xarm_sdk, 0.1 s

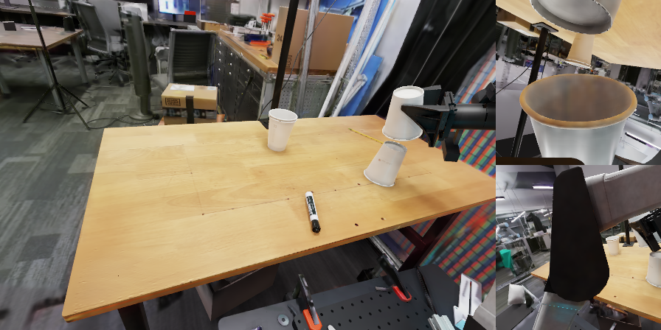R 426 -160 244, 69 67 -27, -72 65 -25, 64. Camera 27 395 393, 76 -33 -56, -32 -94 11
arm.set_servo_cartesian([426.2, -160.3, 244.1, -137.7, 68.3, -91.7])
arm.set_gripper_position(732)

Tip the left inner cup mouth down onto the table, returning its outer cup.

arm.set_servo_cartesian([426.4, -111.9, 239.5, -138.1, 44.8, -86.0])
arm.set_gripper_position(711)
